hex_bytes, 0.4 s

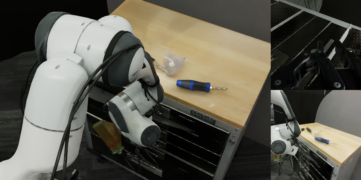R -104 1016 801, -44 56 71, -51 -80 31, 28. Camera 889, 0 74 67, 100 0 0

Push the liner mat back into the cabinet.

8878BA9B23C9697A228AE
